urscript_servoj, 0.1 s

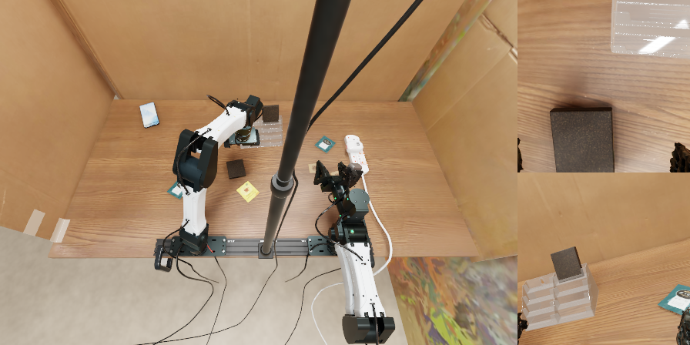R joints 0 2 1 0 -9 20, 242 -220 202, 99 15 -3, 13 -93 -35, 86. L joints -25 115 94 -61 -12 -33, 391 105 120, 21 12 -97, 15 -98 -9, 85. Camera -170 41 899, 48 -1 -88, -1 -100 1
servoj([-0.0001, 0.0322, 0.0117, -0.0069, -0.1549, 0.3529]) # right
rq_move(0) # right
servoj([-0.4423, 2.0001, 1.6453, -1.0710, -0.2135, -0.5709]) # left
rq_move(3) # left

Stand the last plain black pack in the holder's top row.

servoj([-0.3050, 2.0521, 1.6839, -1.2882, 0.0495, -0.5034]) # left
rq_move(0) # left
